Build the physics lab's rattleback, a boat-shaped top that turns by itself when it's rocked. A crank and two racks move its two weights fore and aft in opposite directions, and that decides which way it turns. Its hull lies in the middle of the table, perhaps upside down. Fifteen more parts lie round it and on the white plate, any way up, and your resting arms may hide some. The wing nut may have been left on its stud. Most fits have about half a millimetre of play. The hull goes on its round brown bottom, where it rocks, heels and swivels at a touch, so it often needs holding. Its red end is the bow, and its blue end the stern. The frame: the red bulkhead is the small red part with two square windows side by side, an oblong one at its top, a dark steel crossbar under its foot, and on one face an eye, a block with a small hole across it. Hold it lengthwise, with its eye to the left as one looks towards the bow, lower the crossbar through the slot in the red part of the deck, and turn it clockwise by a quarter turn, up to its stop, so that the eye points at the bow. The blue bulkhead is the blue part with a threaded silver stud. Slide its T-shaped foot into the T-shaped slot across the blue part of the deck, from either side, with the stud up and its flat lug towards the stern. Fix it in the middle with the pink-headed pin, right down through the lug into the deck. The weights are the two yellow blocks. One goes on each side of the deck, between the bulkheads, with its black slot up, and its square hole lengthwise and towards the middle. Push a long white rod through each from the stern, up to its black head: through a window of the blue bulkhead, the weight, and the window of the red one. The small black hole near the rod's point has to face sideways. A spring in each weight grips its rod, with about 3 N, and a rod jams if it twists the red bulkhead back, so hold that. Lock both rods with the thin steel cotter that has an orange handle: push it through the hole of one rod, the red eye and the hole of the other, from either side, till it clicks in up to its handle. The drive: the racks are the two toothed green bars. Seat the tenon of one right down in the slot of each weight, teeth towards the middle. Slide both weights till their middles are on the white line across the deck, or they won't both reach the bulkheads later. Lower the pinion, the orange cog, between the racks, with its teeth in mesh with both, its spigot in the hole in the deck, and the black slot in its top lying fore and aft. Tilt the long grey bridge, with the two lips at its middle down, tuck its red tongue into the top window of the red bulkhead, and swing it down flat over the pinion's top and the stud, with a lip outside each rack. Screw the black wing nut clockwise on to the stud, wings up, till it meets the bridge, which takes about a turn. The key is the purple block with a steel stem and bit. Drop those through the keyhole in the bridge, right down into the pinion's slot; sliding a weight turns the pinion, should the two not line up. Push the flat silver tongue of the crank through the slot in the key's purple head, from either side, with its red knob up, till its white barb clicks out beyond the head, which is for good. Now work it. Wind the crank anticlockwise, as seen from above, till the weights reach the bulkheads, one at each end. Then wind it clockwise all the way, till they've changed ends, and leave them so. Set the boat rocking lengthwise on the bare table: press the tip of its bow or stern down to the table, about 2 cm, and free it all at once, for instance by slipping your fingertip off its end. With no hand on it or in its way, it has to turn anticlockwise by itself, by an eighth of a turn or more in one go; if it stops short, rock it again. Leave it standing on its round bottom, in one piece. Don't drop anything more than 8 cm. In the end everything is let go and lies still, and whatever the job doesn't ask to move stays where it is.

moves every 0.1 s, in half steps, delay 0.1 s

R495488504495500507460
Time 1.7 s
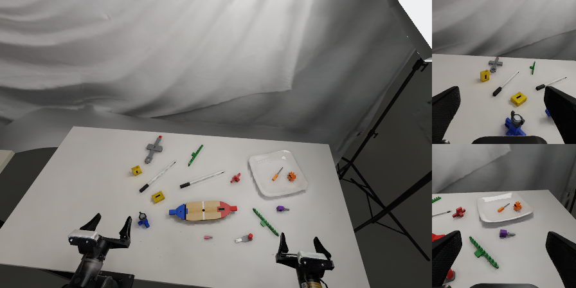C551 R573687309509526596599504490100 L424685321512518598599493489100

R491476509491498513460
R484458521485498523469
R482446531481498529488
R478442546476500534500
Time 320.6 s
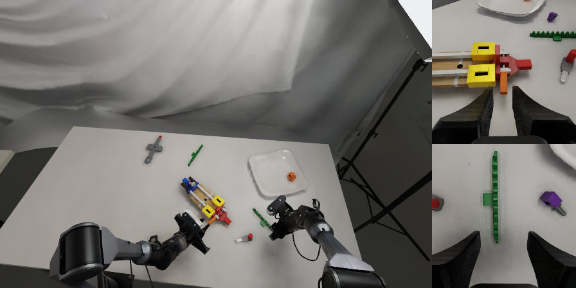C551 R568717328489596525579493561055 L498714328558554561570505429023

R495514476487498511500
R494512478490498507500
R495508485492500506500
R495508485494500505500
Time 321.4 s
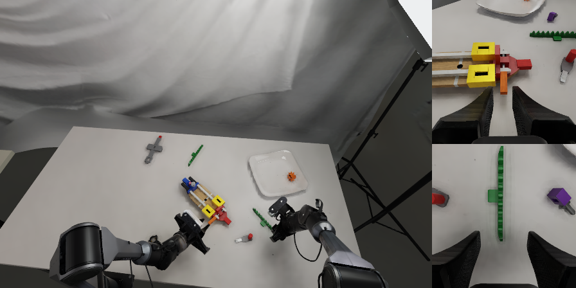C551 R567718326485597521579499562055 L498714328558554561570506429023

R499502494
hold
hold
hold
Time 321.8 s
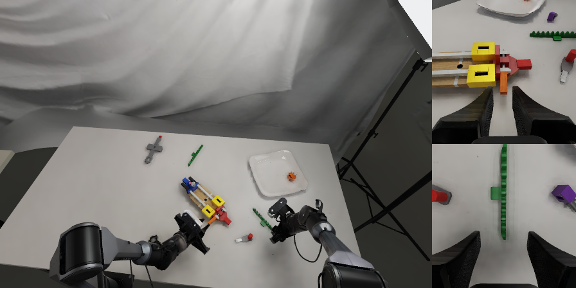C551 R567719325484597520579500562055 L498714328558554561570506429023

hold
R495516503500498500478
R489530505502498499478
R487536506502498499487
R491532513
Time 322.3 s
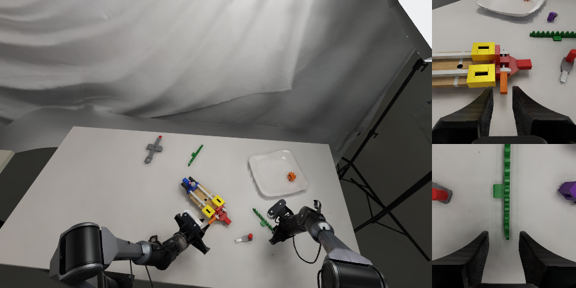C551 R566721324484597518579502561034 L498714328558554561570506429023

R495526516
R497522517
R498514514
R497512513
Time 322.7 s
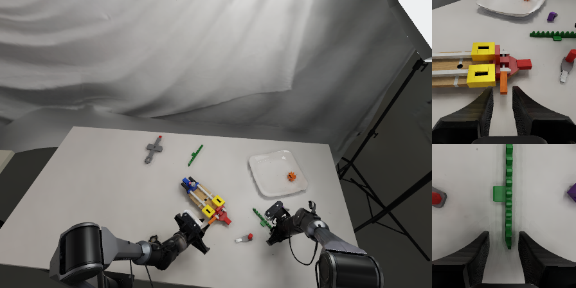C551 R565726325484597518579502561033 L498714328558554561570506429023

R496514511
R496518511
R497518513
R499512512
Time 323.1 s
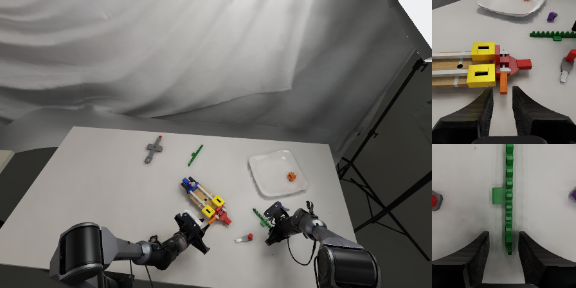C551 R565728325484597518579502561033 L498714328558554561570506429023

R500506509
R500502509
R499502507
R499502507
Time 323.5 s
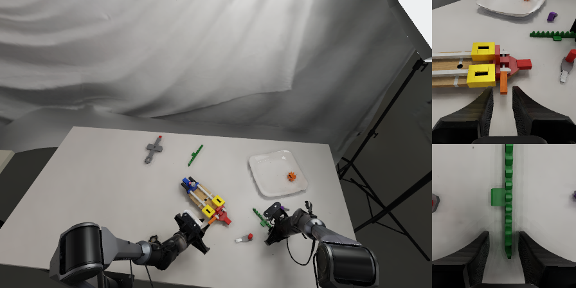C551 R565729326484597518579502561033 L498714328558554561570506429023

R501502506
R501502506
hold
hold
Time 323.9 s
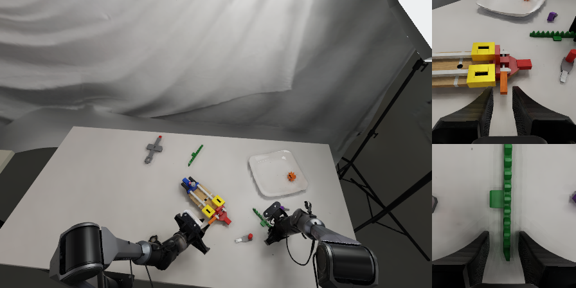C551 R565730327484597520579500562033 L498714328558554561570506429023

hold
R500498500500500500466
R500498500500500500466
R500498500500500500480
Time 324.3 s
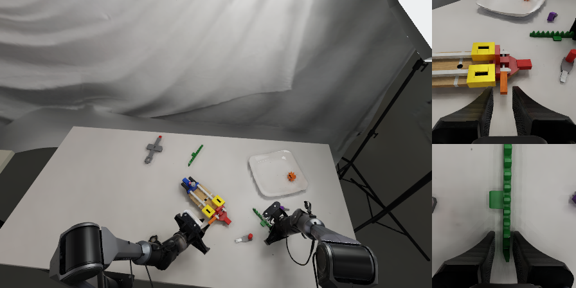C551 R565730327484597520578500562014 L498714328558554561570506429023

R500500500500500500493
R500500500500500500493
R500500500500500500493
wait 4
R500476500 L487502504494494496528
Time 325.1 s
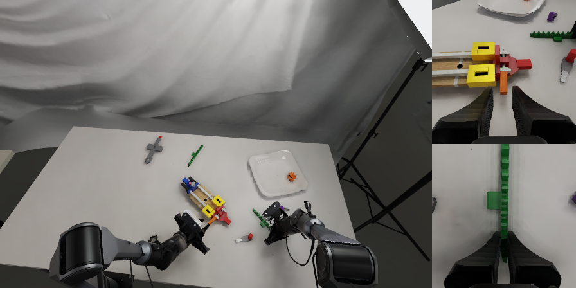C551 R565730327484597520578500562007 L498714328558554561570506429023

R500454500 L474502506487486495528
R497446508505488496493 L460506504476478492515
R493448517508476489493 L448504503471472490500
R490456525514466484493 L442506500465470488500
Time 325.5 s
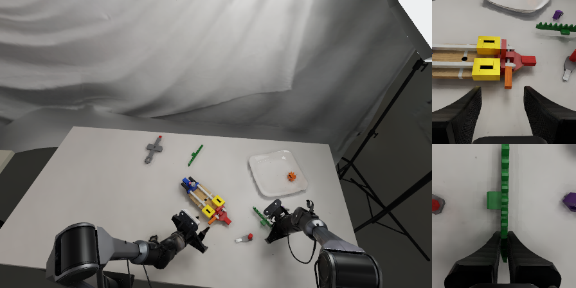C551 R564724327485597521577498564007 L495714328555558560574499433050

R488460530519462480493 L442508495465468488500
R485462534521460479493 L444508490464468486500
R482462536522460480493 L445508487463466485500
R483460542523458480493 L449508483463468485500
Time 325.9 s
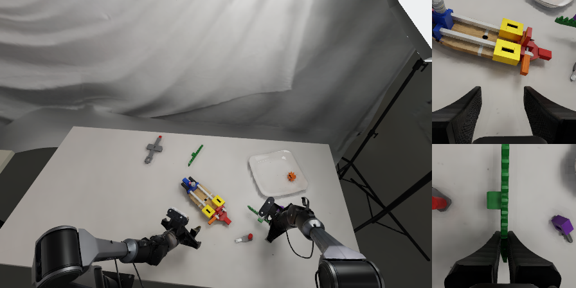C551 R562720330489596525562487578007 L486715327548566558584484448050

R480458545526458481493 L452508479463468485500
R477456545528458480493 L455506476463468483500
R475454544528460480493 L458506474463468483500
R470452544529460481493 L461506470462470481500
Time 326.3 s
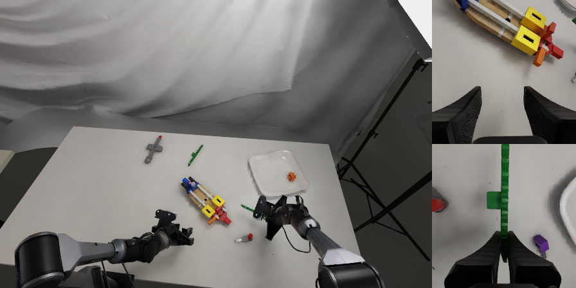C551 R558715335492594533541473587007 L478716324545573552589468468050

R468450544529460481493 L464506467462470481500
R467450543529458481493 L468504462463472480500
R467450541528458480493 L472502460463472480500
R465454537528460480493 L476500460463472478500
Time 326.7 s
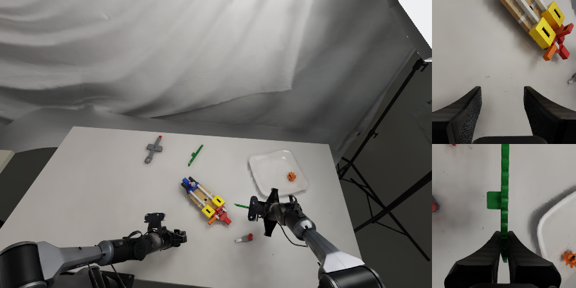C551 R553710340492590542518460590007 L473717319545578544589455490050

R464456536527460478493 L480500459463472478500
R463458534527460478493 L485498456463474478500
R463458534527462478493 L487496455463474478500
R460458531528462480493 L492494461463474478500
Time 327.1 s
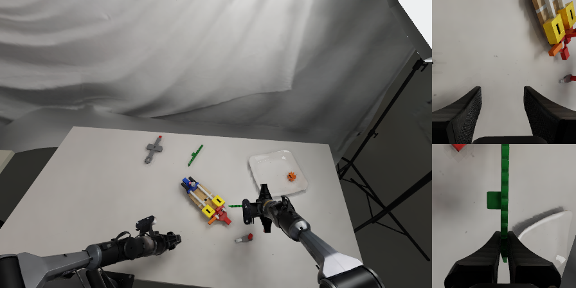C551 R548706343492586550491450586007 L470717312549580535582444514050

R455458531527462482493 L497492466465474479500
R453458527525464483493 L505490478469474482500
R457460526524468486493 L507490488472474483500
R462464523521472488493 L509490496475478486500
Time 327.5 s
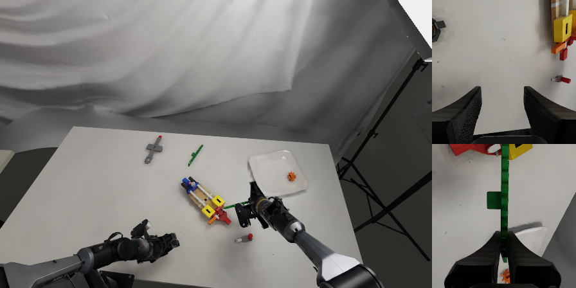C551 R541703346490582557468443576007 L469716307552581527572441535050

R469468518519478493493 L512486501483484488500
R472470516515482495493 L514484506486486489500
R476474514513484496493 L513486509488486490500
R478474513512486497493 L512488510489488492500
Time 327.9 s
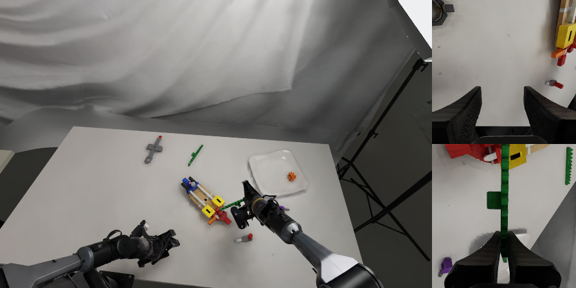C551 R537701348488579561456441567007 L470715307554580525565441548050

R478474513513486496493 L512490507489488492500
R476474514513486496493 L512490507488488495500
R480476514513488498493 L510492506491490495500
R486478512510494502493 L507494505494494496500
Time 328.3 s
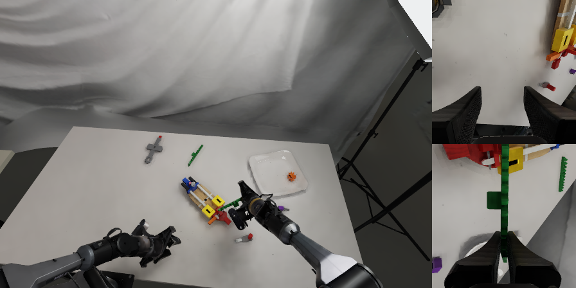C551 R535699348486577563449440562007 L471713308556579524559441555050

R490480512506498504493 L504498503
R494482510 L504498503
R494484510 L504498503
R495484509 L504498503
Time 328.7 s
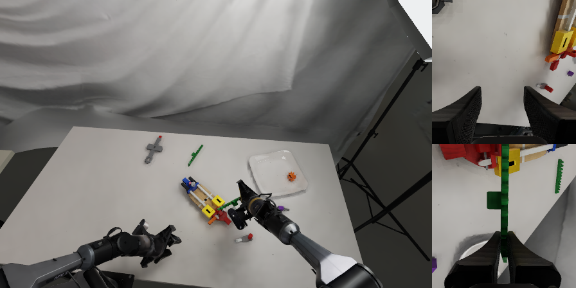C551 R534699349485576564448439560007 L472713308556579524558442557050

R495486507 L504498503
R495490504 L502498504
R496494502
R498496501
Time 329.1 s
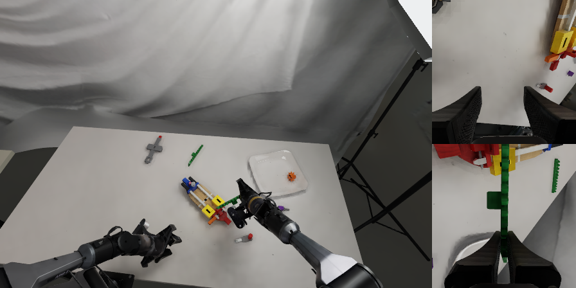C551 R533697349484575564448438559007 L472713308556579524558442557050

hold
hold
R480490501508486494493 L507494505489490496500
R461482502514474488493 L515488508480480490500
R445476500519464484493 L520482513471472485500
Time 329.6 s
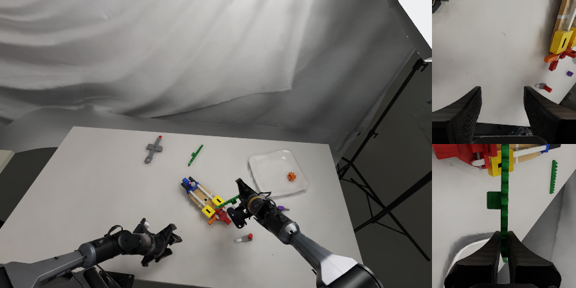C551 R532696350483574565446438556007 L473713309557579523556443560050

R439474499521460483493 L520482513469470482500
R437474495522460482493 L520480514466468481500
R437474493522460482493 L520480514466466481500
R435476490522460482493 L521478516466466481500
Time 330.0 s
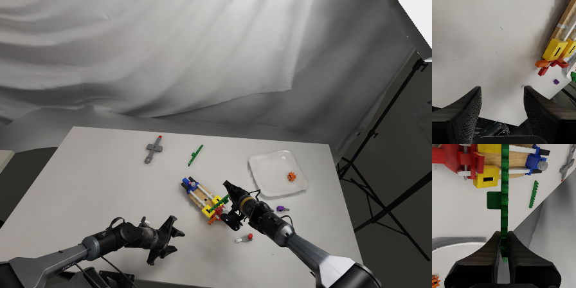C551 R522692349474568569430438535007 L476710311560577520540449576050

R433476486521460483493 L520478517464468482500
R433478482521460483493 L520476519464468482500
R431480478521458483493 L520474519464468482500
R431482474522458482493 L520474522464468482500
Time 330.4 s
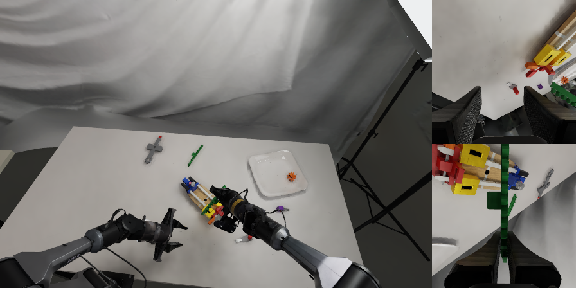C551 R510687347463562569421440512007 L479706315564575517521461590050

R432482471522458482493 L518474522465468479500
R455490480516472488493 L518472522465470479500
R478498491507486492493 L519470524463470480500
R496504500503496496493 L517468525463470478500
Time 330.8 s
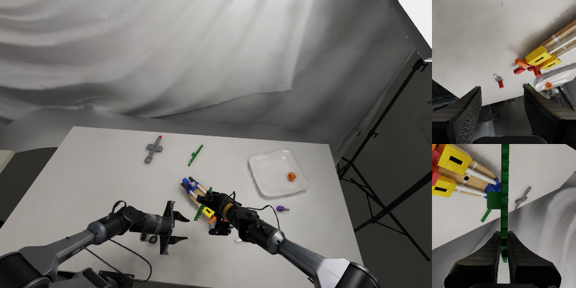C551 R500684343453557567417446488007 L482702319569571515502477597050

R502508504 L515468526463470478500
R502508504 L513468527463472478500
R504510503 L512466530463472478500
R503510501 L511466530463472478500
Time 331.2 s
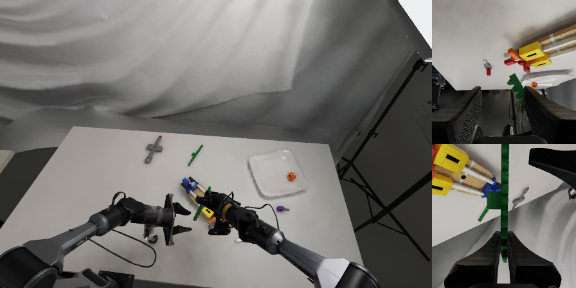C551 R500683343452556567417446486007 L484697324574565514484497599050

R503508501 L511464530463472478500
R503506501 L508466530463474480500
R503504501 L506468526466478481500
R503504501 L506474522472482483500
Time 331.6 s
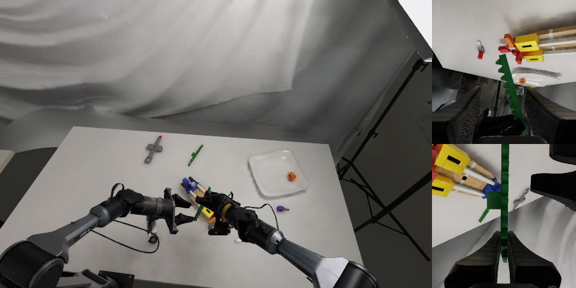C551 R500684343453557567416447486007 L485692330579560514471517594050

R503502501 L505484511481488489500
L504486509484490490500
L502486508485492492500
L501486511484492490500
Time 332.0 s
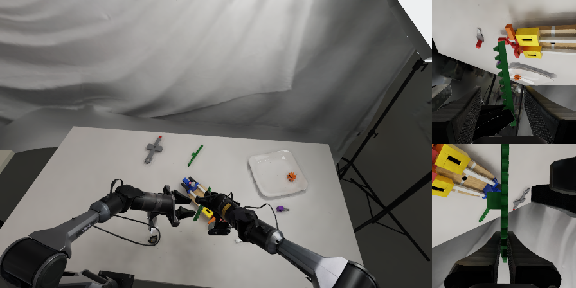C551 R500684343453557567416447486007 L486689332581556514465528590050

L503484510484490490500
L503486510484490490500
L503486510485492492500
L503490505488494495500
